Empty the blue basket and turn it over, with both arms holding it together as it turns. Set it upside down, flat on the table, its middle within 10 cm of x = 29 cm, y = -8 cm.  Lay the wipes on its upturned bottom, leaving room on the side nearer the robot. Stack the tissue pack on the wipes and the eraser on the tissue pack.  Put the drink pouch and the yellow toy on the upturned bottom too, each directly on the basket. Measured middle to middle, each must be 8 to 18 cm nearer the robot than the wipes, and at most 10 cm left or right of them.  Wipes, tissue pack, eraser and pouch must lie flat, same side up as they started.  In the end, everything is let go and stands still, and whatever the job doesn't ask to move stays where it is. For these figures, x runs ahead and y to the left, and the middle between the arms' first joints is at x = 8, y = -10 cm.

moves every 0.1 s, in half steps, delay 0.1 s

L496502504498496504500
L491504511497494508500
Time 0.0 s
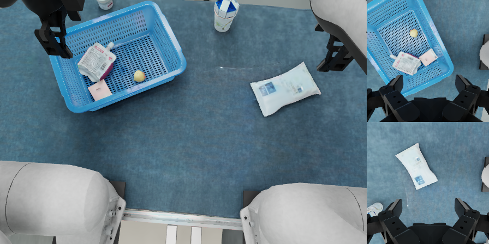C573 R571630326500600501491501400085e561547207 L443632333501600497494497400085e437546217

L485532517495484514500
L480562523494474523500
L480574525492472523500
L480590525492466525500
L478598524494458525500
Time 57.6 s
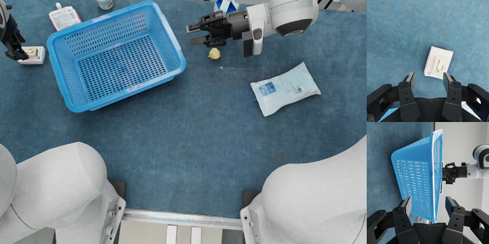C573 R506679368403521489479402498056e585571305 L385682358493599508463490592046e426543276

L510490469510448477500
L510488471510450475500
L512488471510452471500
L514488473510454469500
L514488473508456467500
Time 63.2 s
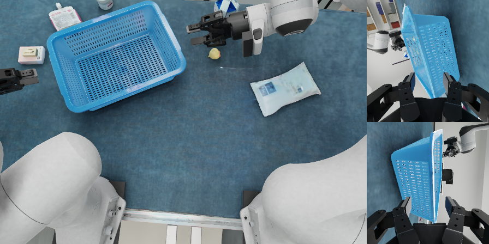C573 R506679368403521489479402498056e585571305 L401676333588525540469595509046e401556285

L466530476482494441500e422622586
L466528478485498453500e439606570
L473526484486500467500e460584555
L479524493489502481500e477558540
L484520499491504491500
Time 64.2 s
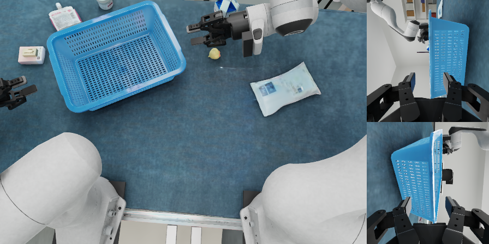C573 R506679368403521489479402498056e585571305 L396678329591500542500600501046e389573296

L500510500
L500504500
hold
hold
L500496498
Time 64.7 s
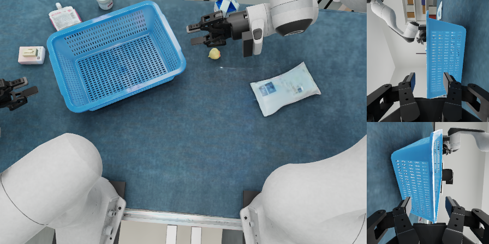C573 R506679368403521489479402498056e585571305 L396680329591500541500600500046e389575298

hold
hold
hold
hold
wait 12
R479500491500498498489 L523500510
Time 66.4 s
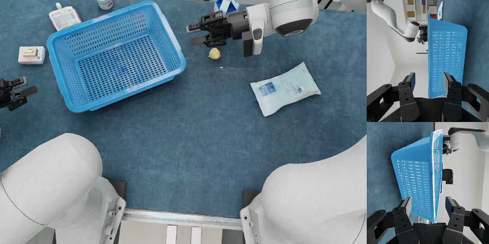C573 R506679368403521489479402498056e584571305 L396679329591500541501600500046e389574298

R459500483500498498489 L546500521
R444500476500498498491 L564500530
R440502474 L571502535500500504500
R448506476 L564504532
R465506482 L546504523
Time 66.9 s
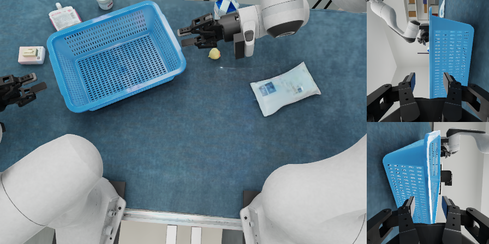C573 R497679365403519488481402499044e583570305 L405679332591498541502600501046e392572298

R483504491 L535504518
R496504496 L527504514
L525506514
L525506514
L525508514
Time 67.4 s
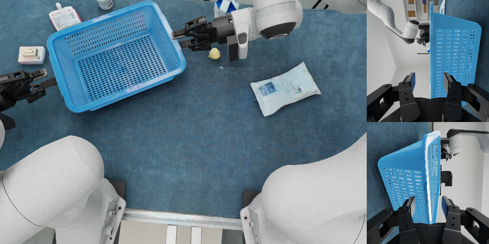C573 R495679364403520488480402499044e582570305 L410678335591499542501600501046e395570299

L525508514
L525508514
L523508514
L517508511
L511508509
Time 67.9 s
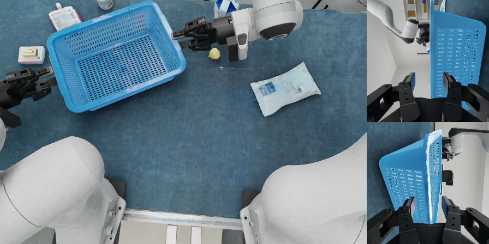C573 R495679364403521489479402498044e581569305 L414678336591499542501600501046e396569300

L507508508
L505508508
L504508506
L504508506
L504506506
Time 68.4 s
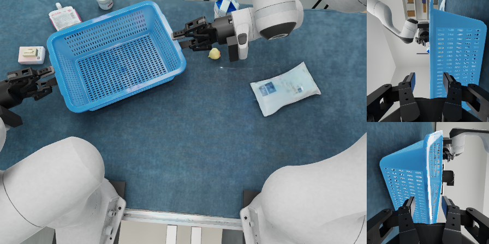C573 R495679364403522488478402497044e580569305 L414678336591499542500600500046e397569300

L504504504
L502502502
hold
hold
hold
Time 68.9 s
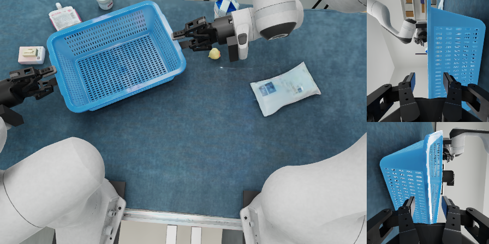C573 R495679364403522488478402497044e580569305 L415679337591500542499600500046e397569300

R498500500498500500460 L498500500500500500460
R498500500498500500460 L498498500500500500460
R498498500498500500460 L498498500500500500460
R498498500498500500468 L498498500500500500465
R500498500498500500477 L500498500500500500474
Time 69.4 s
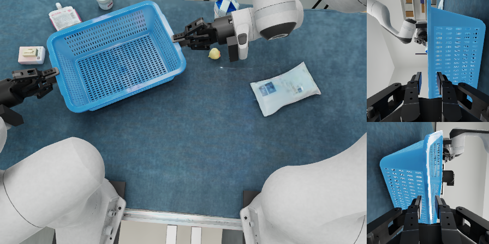C573 R495679364403522488478402497014e580569305 L414679337591500542499600500018e397569300

R500498500498500500486 L500498500500500500482
R500498500500500500491 L500498498500500500491
R500498500500500500491 L500498500500500500494
R500488500500500500491 L500488500500500500494
R500476500 L500476500500500500494
R502452496500494500491 L502452498
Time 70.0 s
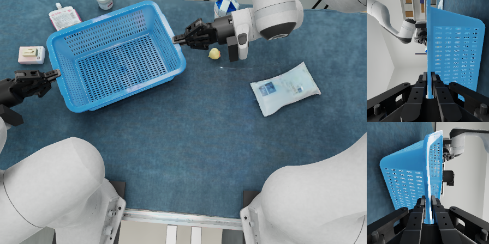C573 R495679364403522489478402497009e580568304 L414679337591501542499600501006e398567299

R505428490498488500491 L504430496498502500494
R516406471498478500491 L509410489498506500494
R525394452500470500491 L515396485498512500494
R530412444502470498491 L519412483498514500494
R530438444502476496492 L519436483498514500494
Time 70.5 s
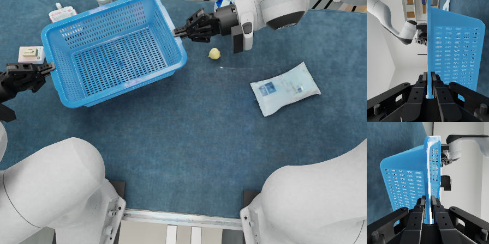C573 R497666361404520480481402496008e579563300 L416666337592500540499600501006e402560293

R528462446500482496492 L517460483498512500494
R525476450500486496492 L515476483498512500494
R521482452500486498492 L513482485498510498494
R519484457500486498492 L511484487498510498494
R517484459500486498492 L509484487498510500494
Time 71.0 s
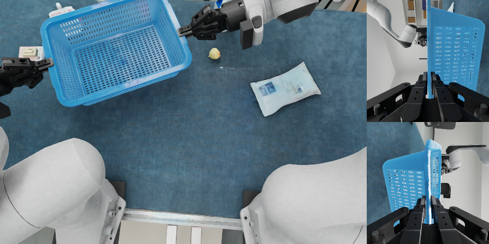C573 R500661357405520475481402495008e578559295 L418661335593501536499600501006e406555289

R517482459500488498492 L507482489498510500494
R517482459500488498492 L507480489498510500494
R513484463500488496492 L505484492500510500494
R512488467500490496492 L503486492500508500494
R510490471500490496492 L503490492500506500494
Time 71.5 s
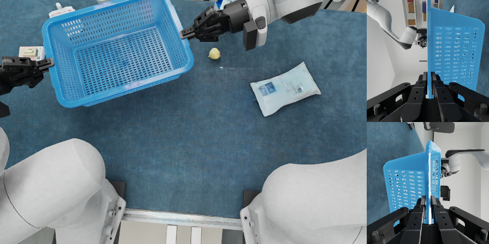C573 R501660355406520473481402494008e579558294 L419660335594501534499600501006e406555288

R508492473500490498492 L503490492500506498494
R508492473500492498492 L501492492500506498494
R508492473500492498492 L502492494500506498494
R506492477500494498492 L502492496
R505494486 L500494498
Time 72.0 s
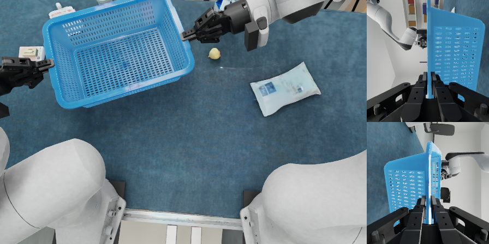C573 R502659352407520470480402494008e578557293 L419659333594500533500600500006e407554288

R501496492 L498494500
L496496502
L496498502
L496500502
hold
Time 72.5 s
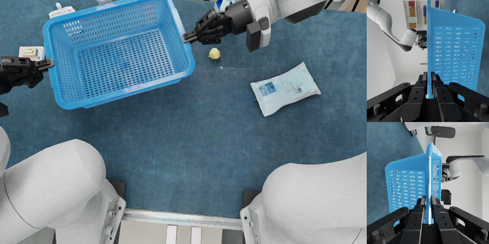C573 R502659351407521469480402493008e578556292 L419658333595500532500600501006e407554288

hold
hold
hold
hold
hold
hold
R500504502
R500504502
R500504502
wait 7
R500504502512500505492 L500502502510500505494
R502508502521500513492 L500500500523500508494
R504512498533500520492 L502500500537502513494
R506514494542502527492 L504500498545502515494
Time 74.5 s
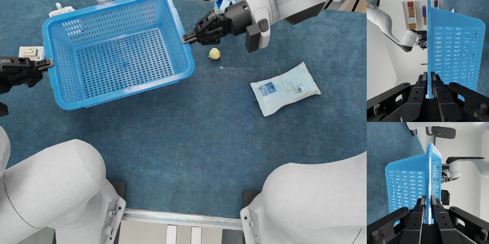C573 R502660351407520470483402486008e579557293 L419658333595500531497600508006e407554289

R509516487546504531492 L506500496549504517494
R511516483548504533492 L510502493551506518494
R515514479548506533492 L511502491553508518494
R516512477550506533492 L511500491553508518494
R518508473550508531493 L513500489553510516494
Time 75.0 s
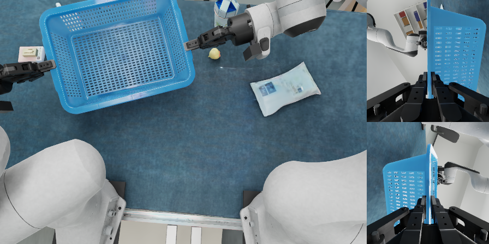C573 R504664348404513474499409459007e583559294 L421659333596500529488592539006e407554289

R520504471550508531493 L515500489555510516494
R522502466552508530493 L517500487555512516494
R522502466552508530493 L519500487555512514494
R524500464552510528493 L521500486555512514494
R525500462552512524493 L521498486555514514494
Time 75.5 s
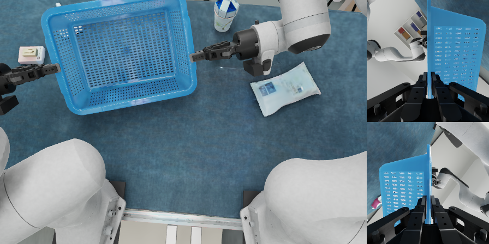C573 R508667342403505478511427432006e588561294 L424659331598500522485573567006e407555289

R525498462554514522494 L523498484555514512494
R527496460553516518494 L525498484557514512494
R529494460555518516494 L525498484557514510494
R529492460555520514494 L527498484557514510494
R531490460555522510494 L529496484557514508494
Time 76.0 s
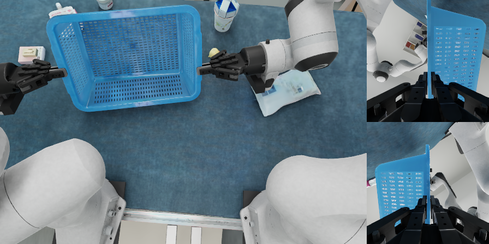C573 R512669334401501483514455412006e592561292 L428659328599500512489545589006e408555290

R531488460557524508494 L529496482557514508494
R533488462557526506494 L531496480557514506494
R533488462556526504495 L533496480557514506494
R535488461556526502495 L533496478556514504494
R536488463558524502495 L535498478558514504494
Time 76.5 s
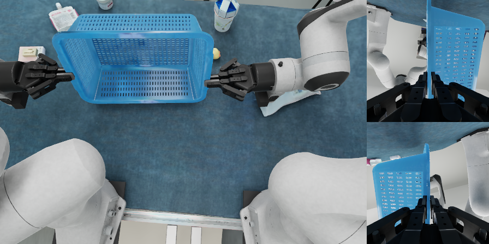C573 R517669326400500493507487401005e594558287 L433659326600499503498513599006e409555290

R536488463558524500495 L535498478558514504494
R536486465558524500495 L535498478558512504494
R534484466558524498495 L533498478558512502494
R534482466558522498495 L533496478558512502494
R532480470556520496495 L531496480556512500494
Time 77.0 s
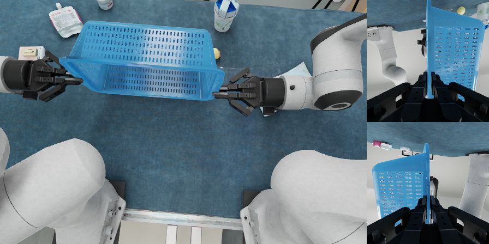C573 R523669319400501502498522402005e594554281 L438659324600498493506478597006e410554291

R532476472556518496495 L531496480556514500494
R530482476554510492495 L527504482554518502494
R529488478551502490495 L523512482555522506494
R527500480551496486495 L521524482553526510494
R527510480549492483495 L517534485553528512494
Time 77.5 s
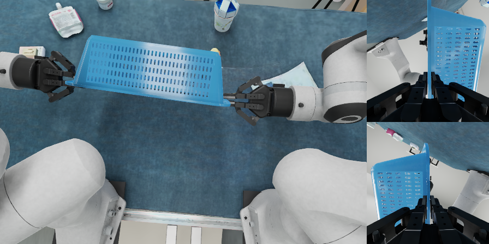C573 R527669314400504506497551414005e593552277 L443660321598502483516449584005e412554291

R525522482549492479495 L515542489553528512494
R523528482548490477495 L513546491553528512495
R521534484548490475495 L509552489555528514495
R519538487548488471495 L505558490555528516495
R515544491548486469494 L501564490555526518495
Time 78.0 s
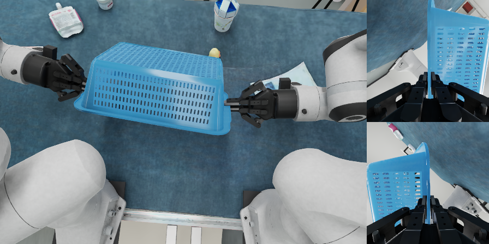C573 R530675312401516502510573432006e591550276 L446668321595514472529427561005e414554293

R514546495548486467494 L497568488556524520495
R512546499548486465494 L493574486558520522494
R510546501548488465494 L491578485558518524494
R508546503550490464493 L487580485558516526494
R508546503549492462493 L487580489558516528494
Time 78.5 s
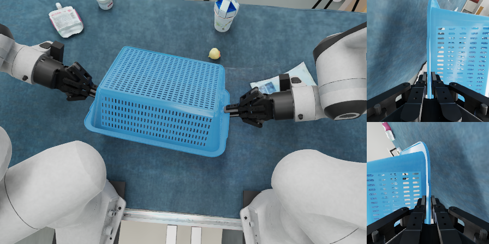C573 R531685312406534500530584456007e588550277 L446680321590531470539414531006e416554293

R510546503546494465493 L489574491554512526493
R512542503542496467493 L493562492548510525493
R514536503536498469493 L495552492542506521493
R514522501527500478492 L495532492529504518493
R514518501523500480492 L495526492525504516492
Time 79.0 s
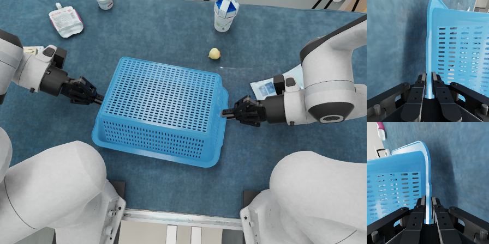C573 R531693312412548506545586476008e585549278 L445692320585547477549413506008e417553293

R516516503521502480492 L498522494523502514492
R516518503521502480492 L498522496521502515492
R516518501519502481492 L498522494521502515492
R516518501519502481492 L498522494519502513492
R516520501517502481492 L498520494519502513492
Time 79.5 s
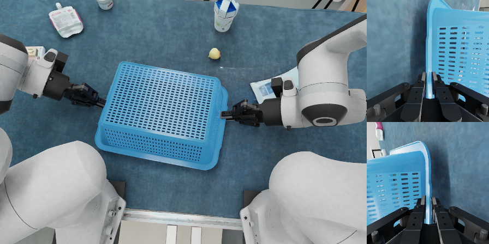C573 R531696312415552510550585484008e584549278 L445696320584552482552415496008e417553293

R516518501517502481492 L498518494517502513492
R514514501513502485492 L498512494513502511492
R514510501509502487492 L498508496509502509492
R514506501507502489492 L498504496507502510492
R514506501505502490492 L498502496507502508492
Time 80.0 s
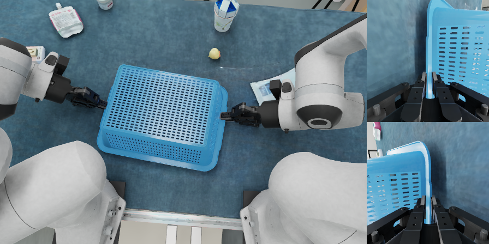C573 R531698312417555512553584489008e583549278 L445698320583554485554416492008e417553293

R514506501505502490492 L498502496505502508492
R514506501505504490492 L498502496505500508492
R514504501503502492492 L498500496505500508492
R514500501504502494492 L498498496502500506492
R512498501 L496496498
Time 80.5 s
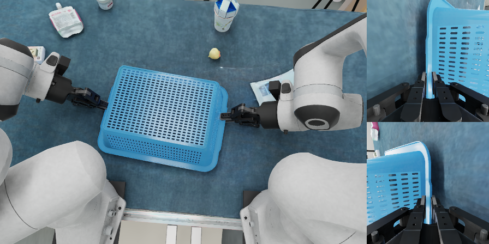C573 R531699312419557513556582490008e582548278 L445699320581557485556418490008e418552292

R512498501 L496498500
R510500503 L494500500
R508500503 L494502500
R508500503 L492502503
R508502503 L492504503
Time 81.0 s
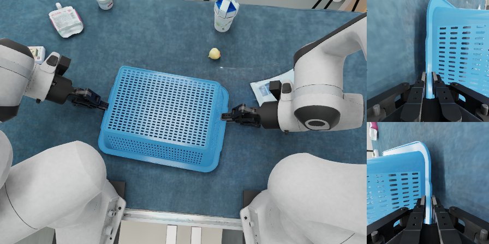C573 R532698312420558514557581490008e580548277 L446698319580558485557418489008e419551290

R508502503 L492504503
R508502503500502500514 L492504503500500500514
R508502503500502500510 L492504503500500500510
R508500503500502500509 L490504503500500500509
R498496502
R494496498498500506500 L498500498
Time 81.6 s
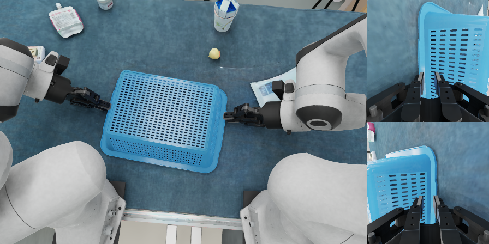C573 R534699313422560515559580490018e580547276 L444699320579559487558420489017e419551290

R494496496498500506500 L498500498
R498496496498500506500 L494500498
R504496498499500508500 L490500499498502494500
R510494495499498508500 L484498499498502494500
R514494495499498508500 L480498499496502494500
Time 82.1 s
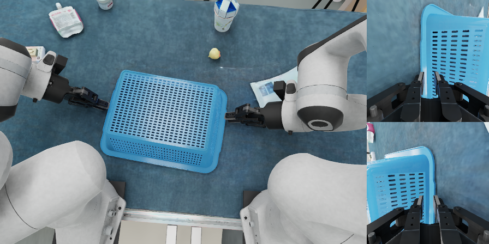C573 R536699312422560515560580490018e580547276 L442699321579560488559420489017e418551290

R520488495499500508500 L474494500496504494500
R526484496499500508500 L470490500496504494500
R532450496499500508500 L466462500496504494500
R536416495499500508500 L464432503496502494500
R549420509488506507500 L468410504500504498500
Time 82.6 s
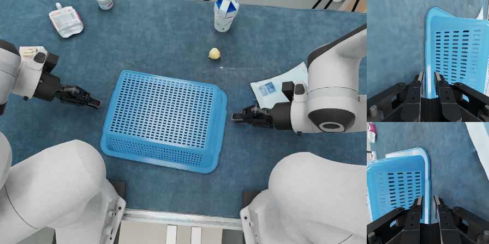C573 R541696312420558515558581491018e580546272 L436695322579559487558420488017e419549286

R562438520478512504500 L474396506504508504500
R568458529472518502500 L480390505509510507500
R548476523476514506500 L492416499504508506500
R546484531474514506500 L514422499507510508500
R551488537470516506500 L534426498509512509500
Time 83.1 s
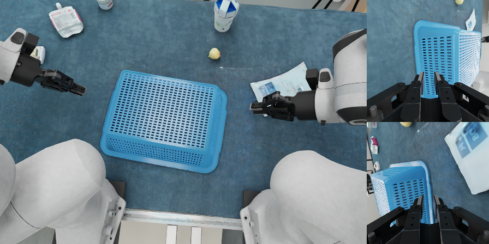C573 R553688316423562516558578478018e574542264 L431679326576564489561423480017e425543274

R557490544466518504500 L550424500511514513500
R564492550466520502500 L573434507511516515500
R564494550464520501500 L589446512511516515500
R564498548464520501500 L599460515511516515500
R545504535472514502500 L575480509507510512500
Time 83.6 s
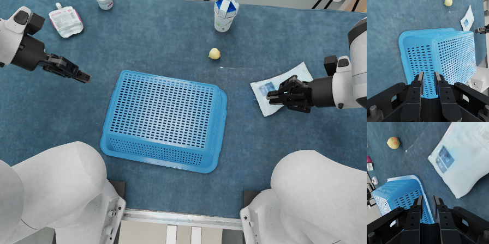C573 R565685324427567514557570457018e575542263 L441667330570571488564431467017e435539261

R544508533474514500500 L577492511509508513500
R546510533472516496500 L579500514509508513500
R557512538467518492500 L592502520511510515500
R544512531474514494500 L575502513507508512500
R544512533475514494500 L577502513509510511500
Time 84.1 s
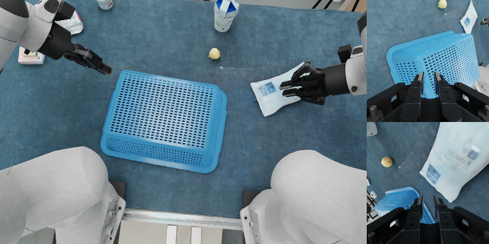C573 R574684330432573512555561443018e577542264 L455666334563577489567439457017e441539255

R547514535473516490500 L579504514509510511500
R553514538471518486500 L592506520511512513500
R538514531477514492500 L575506511507510512500
R536514534477514490500 L579506508507510512500
R540516533475516488500 L581504510509512513500
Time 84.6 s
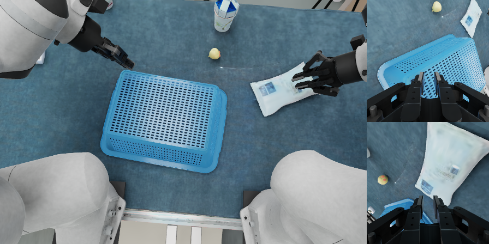C573 R582683335440579509554549431018e577542265 L467666338556582490568448448017e444539252

R549516537473518482500 L593504513511514513500
R536516532477512488500 L577502509507510510500
R528516528481510491500 L583502508507510510500
R524518522483510491500 L587502508507512512500
R526520522483510491500 L601502507509514513500
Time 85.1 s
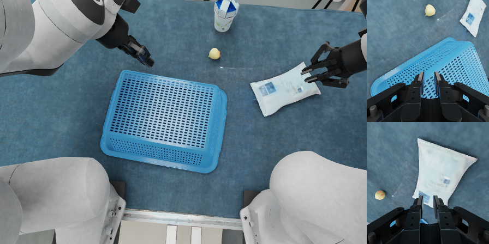C573 R589683339448585506552536423018e578543266 L480666340548587492567458439017e446539251

R519520517485508493500 L583502504505510510500
R519520519485508493500 L586506498505512510500
R521520521485508493500 L588508496505514512500
R526518522485510491500 L600510493505516516500
R519518519487508493500 L582512494503512512500
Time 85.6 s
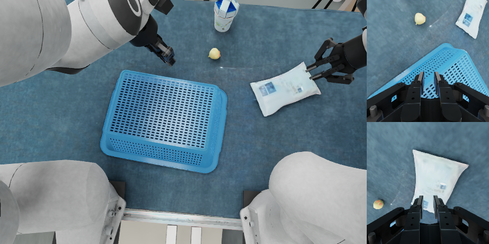C573 R593683341454589503550529418018e578543266 L495665340540591495565468431017e449539250

R519518519487508493500 L586512490503514512500
R521520519487508491500 L585512488503516514500
R524520522485510489500 L597514483503518516500
R519520519487508493500 L581512486501514512500
R520520521487508493500 L587512482501514510500
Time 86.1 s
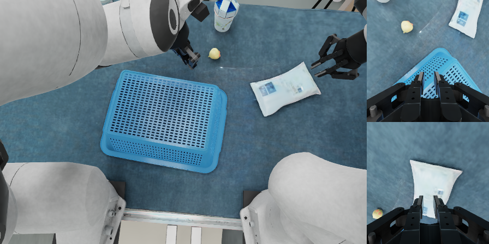C573 R596682343460592501548522415018e578543267 L509665338531595496560477423017e451539252

R521520521487510491500 L589514480503514512500
R526520522487510489500 L599514477503516514500
R519520519489508491500 L583514480501512510500
R519520519489508491500 L587516478501514510500
R521522519489510491500 L591518478501514512500
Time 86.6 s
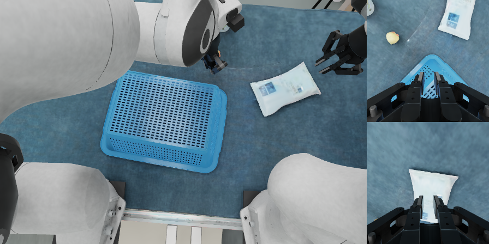C573 R600682345466594499546516412018e579544268 L522666334523597498555486418017e453540256

R523522520487510489500 L602522475501516514500
R519522519489508491500 L587518478499512508500
R520522521489508491500 L591528478496512506500
R521522521489510489500 L589536480497514510500
R524522522487510487500 L599546477499516512500
